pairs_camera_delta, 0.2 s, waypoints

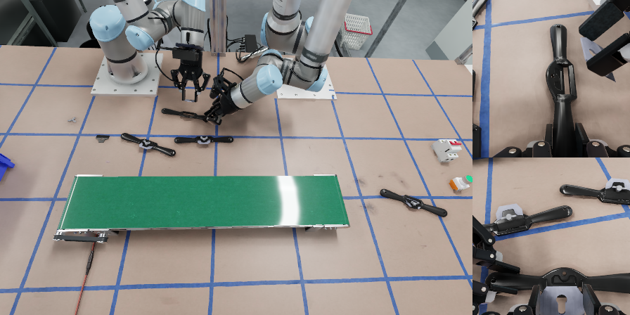R -169 -215 853, -11 92 37, -99 -15 6, 43. L -109 -153 878, -70 25 67, 18 -85 50, 25. Camera 706, 6 -50 -86

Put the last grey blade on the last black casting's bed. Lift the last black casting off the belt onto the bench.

R: position x=-9 y=+29 z=+1 rotation rx=-0.3 ry=+1.5 rz=-4.4 grip=-40 | L: rotation rx=-0.1 ry=+0.0 rz=+0.0 grip=-25
